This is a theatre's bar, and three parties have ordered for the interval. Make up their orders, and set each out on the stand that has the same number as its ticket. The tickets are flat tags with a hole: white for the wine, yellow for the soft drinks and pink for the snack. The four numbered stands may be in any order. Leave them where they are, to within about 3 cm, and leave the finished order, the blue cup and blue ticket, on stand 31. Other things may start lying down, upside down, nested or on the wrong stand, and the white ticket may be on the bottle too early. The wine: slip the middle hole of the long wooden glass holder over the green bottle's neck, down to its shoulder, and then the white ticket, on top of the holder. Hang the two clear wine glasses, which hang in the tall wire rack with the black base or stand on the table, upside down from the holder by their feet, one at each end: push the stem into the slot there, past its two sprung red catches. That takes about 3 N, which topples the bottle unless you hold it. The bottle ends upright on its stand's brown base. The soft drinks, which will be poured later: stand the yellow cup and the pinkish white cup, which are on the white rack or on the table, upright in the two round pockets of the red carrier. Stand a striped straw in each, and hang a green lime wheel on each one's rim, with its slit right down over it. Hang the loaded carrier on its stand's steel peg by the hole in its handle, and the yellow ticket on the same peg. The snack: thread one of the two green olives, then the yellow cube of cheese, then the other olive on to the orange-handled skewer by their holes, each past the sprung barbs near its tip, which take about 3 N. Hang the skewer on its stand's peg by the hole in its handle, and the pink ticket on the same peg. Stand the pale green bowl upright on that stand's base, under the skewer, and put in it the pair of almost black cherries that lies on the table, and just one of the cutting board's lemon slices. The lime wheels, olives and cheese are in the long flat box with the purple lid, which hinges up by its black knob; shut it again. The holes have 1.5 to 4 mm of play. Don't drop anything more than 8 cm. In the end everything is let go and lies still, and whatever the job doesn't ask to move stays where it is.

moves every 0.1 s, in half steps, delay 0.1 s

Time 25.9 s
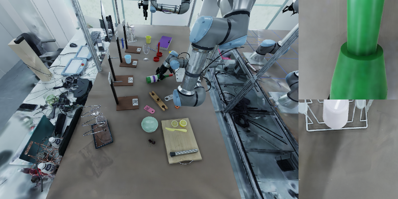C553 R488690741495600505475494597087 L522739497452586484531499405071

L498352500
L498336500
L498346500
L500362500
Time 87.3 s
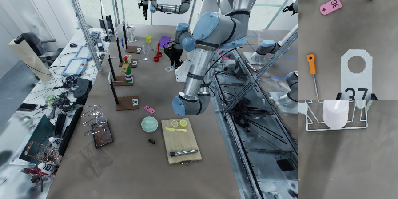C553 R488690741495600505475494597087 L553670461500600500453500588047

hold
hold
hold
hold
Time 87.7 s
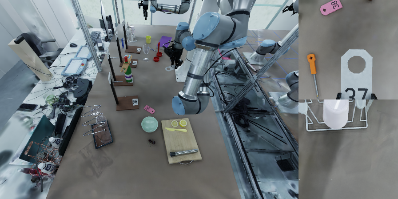C553 R488690741495600505475494597087 L553669461500600500453500588047

hold
L496504504500502500490
L483512517500506500490
L462522538500512500490
L435534561498520500490
L404544583498528500490
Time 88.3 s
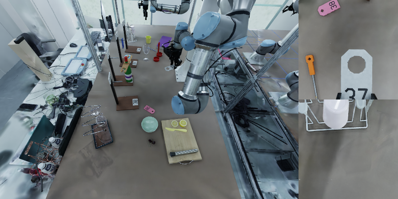C553 R488690741495600505475494597087 L551670463500600500455500589047

L373548604496534500490
L342548618496540500490
L314540629496544498490
L288528633498548498490
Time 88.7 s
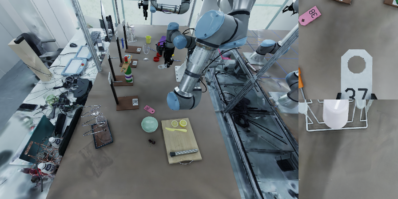C553 R488690741495600505475494597087 L537676474500600498468502595047

L268512632500550498490
L317504599500538498490
L310488593500538498490
L304474586502538500490
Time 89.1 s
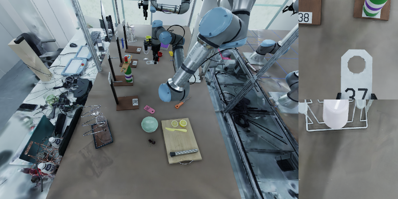C553 R488690741495600505475494597087 L512678490500600498486503599047

L290458584502540500490
L284446579504540500490
L293436568504538500490
L316434555504534500490
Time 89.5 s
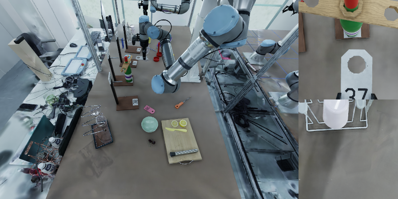C553 R488690741495600505475494597087 L488674500500600498503502600047

L348440542504528500490
L387452530502522500490
L427468518502514500490
L458480510500508500490
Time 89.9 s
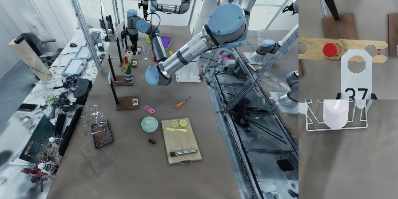C553 R488690741495600505475494597087 L469667505501600500515500599047

L478490505
L490494502
L494498502
hold
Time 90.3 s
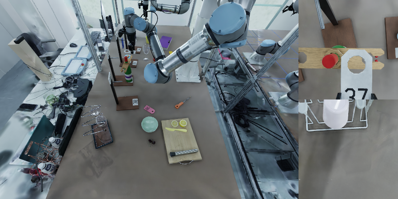C553 R488690741495600505475494597087 L466665506500600500518500598047

hold
hold
hold
hold
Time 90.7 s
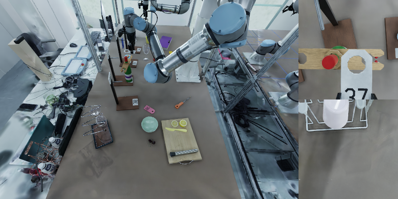C553 R488690741495600505475494597087 L465665506501600500518500598047

hold
L499502488
L497504476
L496506464
L494508458
L494508458
L494508460
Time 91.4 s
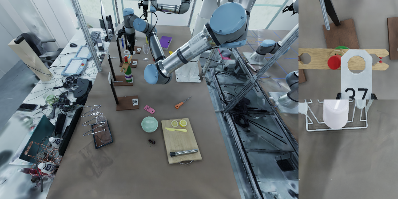C553 R488690741495600505475494597087 L465666503500600499518500598047

L496508462
L496510466
L496510468
L497508472
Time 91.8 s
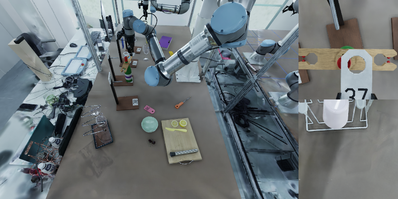C553 R488690741495600505475494597087 L464667499500600499518500598047

L497508474
L497506476
L499506480
L499508484
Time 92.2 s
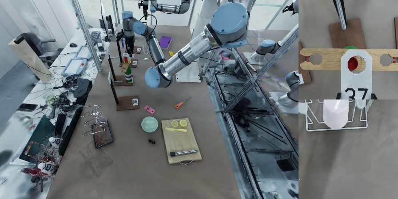C553 R488690741495600505475494597087 L463667496500600499518500598047

L499510488
L500512492
L500512494
L502512496
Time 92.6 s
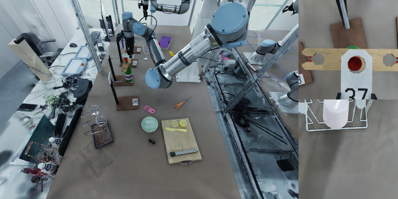C553 R488690741495600505475494597087 L463668494500600500518500598047

L502512496
L502514498
L502514498
L502514500
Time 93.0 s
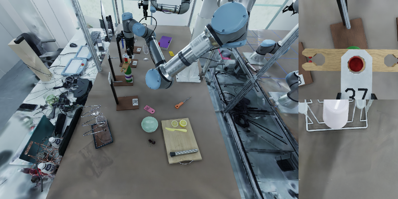C553 R488690741495600505475494597087 L463669494500600500518500598047

L502514500
L502514500
L504514498
L504514498
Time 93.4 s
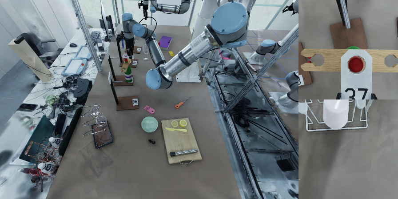C553 R488690741495600505475494597087 L463670494500600500518500598047

L504514498
L504514500
L502514500
L502514500
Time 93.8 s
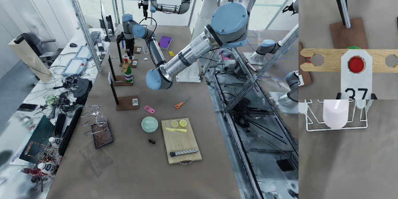C553 R488690741495600505475494597087 L463671494500600500518500598047

L502512498
L502510498
L502508498
L504506498
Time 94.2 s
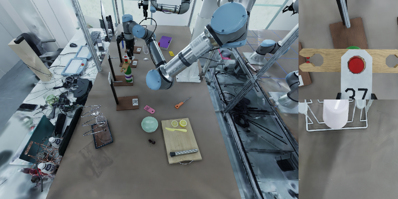C553 R488690741495600505475494597087 L463672494500600500518500598047

L504506500
L504504500
L502504500
hold
hold
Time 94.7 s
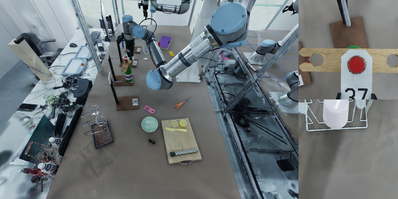C553 R488690741495600505475494597087 L463673494501600499518500598047

L500510500
L500522500
L500534500
L498542500
L498546500
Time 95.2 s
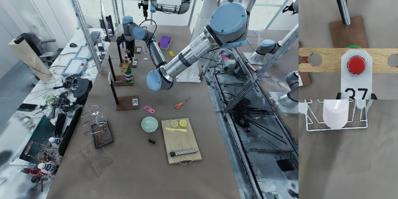C553 R488690741495600505475494597087 L463675494500600500518500598047

L498548500
L498548500
L500548500
L500536498500500498514
